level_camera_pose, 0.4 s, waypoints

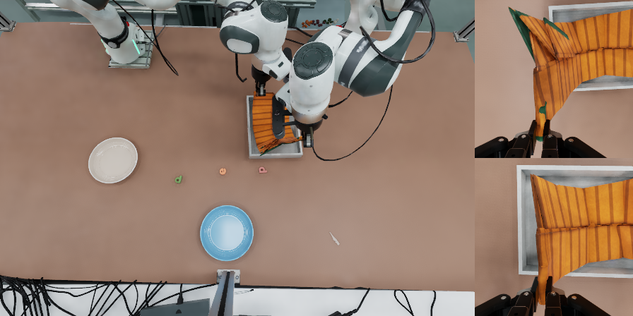R 89 773 534, -1 100 3, 4 3 -100, 12. L 225 676 301, 23 97 0, 4 -1 100, 12. Camera 930, 1 95 32, 100 -1 0
R522693383499600503504503400012 L556669325523597500504499600012

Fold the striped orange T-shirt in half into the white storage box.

R523719385500600501503501400000 L556672328523597501502499600000
